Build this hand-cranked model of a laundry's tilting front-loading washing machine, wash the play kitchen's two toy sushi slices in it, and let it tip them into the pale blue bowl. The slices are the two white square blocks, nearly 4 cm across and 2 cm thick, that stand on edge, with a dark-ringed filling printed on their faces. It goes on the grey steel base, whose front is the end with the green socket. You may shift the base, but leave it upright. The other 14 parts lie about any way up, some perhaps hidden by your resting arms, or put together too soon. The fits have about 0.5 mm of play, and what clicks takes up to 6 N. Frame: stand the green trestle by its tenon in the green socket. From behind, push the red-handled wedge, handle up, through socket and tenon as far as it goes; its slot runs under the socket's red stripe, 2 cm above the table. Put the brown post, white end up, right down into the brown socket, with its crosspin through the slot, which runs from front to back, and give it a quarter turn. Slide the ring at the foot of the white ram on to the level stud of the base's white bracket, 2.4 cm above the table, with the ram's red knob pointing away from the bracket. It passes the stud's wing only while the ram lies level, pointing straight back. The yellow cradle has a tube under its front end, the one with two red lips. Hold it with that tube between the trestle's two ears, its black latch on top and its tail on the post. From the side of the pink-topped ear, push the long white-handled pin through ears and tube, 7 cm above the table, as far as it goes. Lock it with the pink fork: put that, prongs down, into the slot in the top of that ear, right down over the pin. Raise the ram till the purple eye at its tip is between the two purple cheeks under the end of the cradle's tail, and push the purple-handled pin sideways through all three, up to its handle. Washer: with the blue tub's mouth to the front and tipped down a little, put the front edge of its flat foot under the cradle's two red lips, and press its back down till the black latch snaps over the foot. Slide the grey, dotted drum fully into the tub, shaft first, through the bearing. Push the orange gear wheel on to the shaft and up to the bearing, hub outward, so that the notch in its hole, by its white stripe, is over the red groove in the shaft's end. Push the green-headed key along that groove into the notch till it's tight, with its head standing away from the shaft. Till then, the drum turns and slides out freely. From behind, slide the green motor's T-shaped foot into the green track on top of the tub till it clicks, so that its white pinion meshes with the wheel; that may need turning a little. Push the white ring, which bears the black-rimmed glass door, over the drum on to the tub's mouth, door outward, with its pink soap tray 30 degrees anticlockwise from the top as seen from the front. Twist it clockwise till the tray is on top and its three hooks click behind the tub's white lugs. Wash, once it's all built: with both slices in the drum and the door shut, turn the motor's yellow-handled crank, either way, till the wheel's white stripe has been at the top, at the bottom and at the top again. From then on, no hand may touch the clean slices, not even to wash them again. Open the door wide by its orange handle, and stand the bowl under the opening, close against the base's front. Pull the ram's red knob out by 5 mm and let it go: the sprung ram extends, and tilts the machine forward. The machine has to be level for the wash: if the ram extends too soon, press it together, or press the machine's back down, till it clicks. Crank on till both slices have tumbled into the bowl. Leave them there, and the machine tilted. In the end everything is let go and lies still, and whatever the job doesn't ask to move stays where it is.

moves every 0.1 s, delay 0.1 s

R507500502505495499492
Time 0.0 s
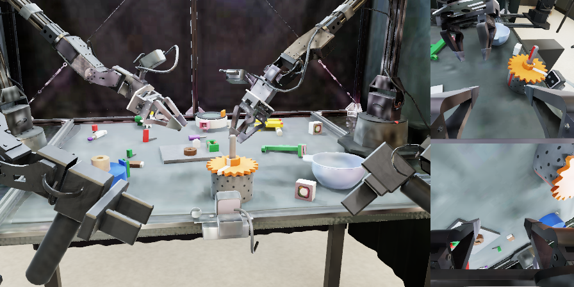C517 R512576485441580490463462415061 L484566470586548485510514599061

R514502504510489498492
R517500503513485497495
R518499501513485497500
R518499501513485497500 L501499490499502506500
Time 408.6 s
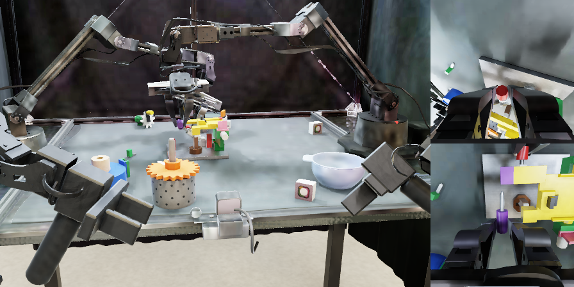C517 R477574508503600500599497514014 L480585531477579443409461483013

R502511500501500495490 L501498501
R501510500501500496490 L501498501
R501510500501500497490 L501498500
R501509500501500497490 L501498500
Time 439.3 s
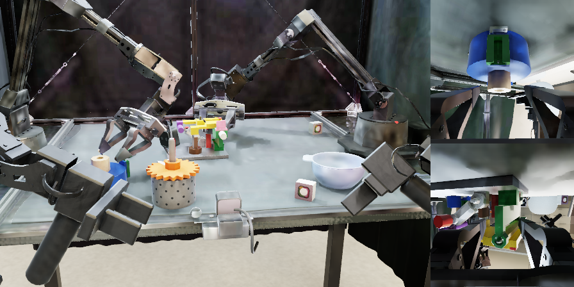C517 R499582527483526405598497482045 L442579456445565448432500573060

R500505487 L488509495
R499504489 L489508495
R500503492 L490507497
R499502493 L492505497
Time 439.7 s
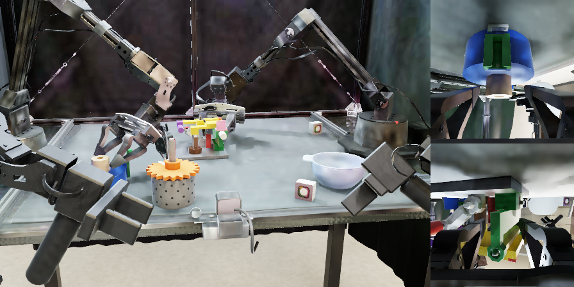C517 R499584522483526405598497482045 L439581454445565448432500573060

R500503495 L493503499
R500503495 L494502499
R500503495 L495502500
R500503495 L495502500
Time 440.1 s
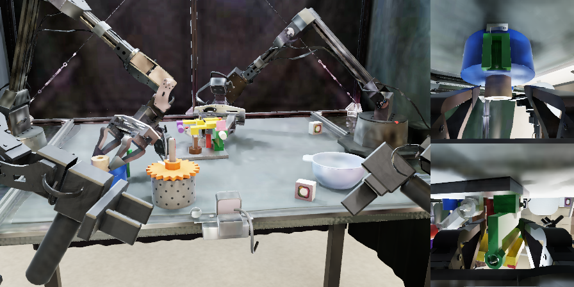C517 R499584520483526405598497481045 L439582453445565448432500573060

R499503494 L495502500
R499503495 L495502500
R500502497 L495502500
R500502499 L496501501
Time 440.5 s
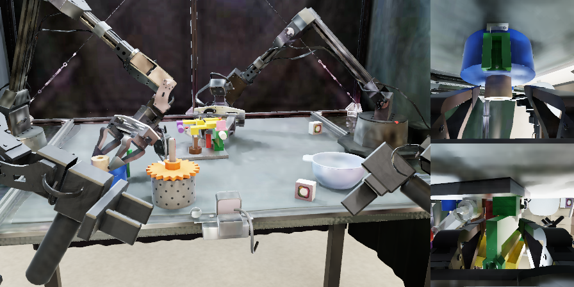C517 R498585519483526405598497481045 L439582453445565448432500573060

L497501501
hold
hold
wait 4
R500501500500500500460 L500500500500501500460
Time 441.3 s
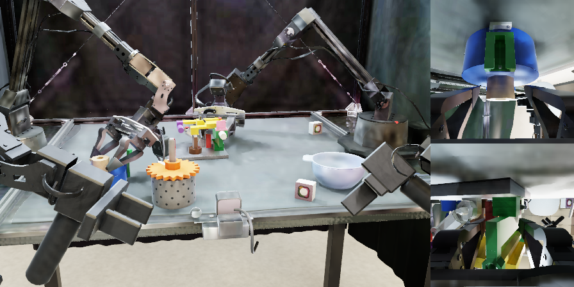C517 R498585518483526405598497481045 L438582453444564448432499573060

R501501500500500499460 L500500500500501500460
R500500500500500499464 L500500500500500500460
R500501500500500499464 L501499500500500499465
R500501500500500499464 L500499500500500500465
